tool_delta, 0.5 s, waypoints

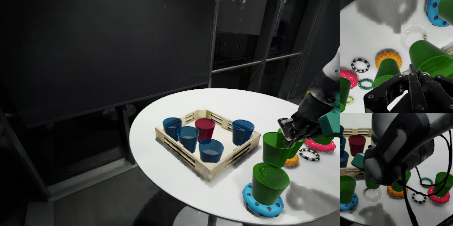R 327 323 381, -8 96 25, -100 -9 3, 4. Camera 448, -2 49 87, 100 4 0

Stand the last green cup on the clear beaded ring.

R511495508496495510496
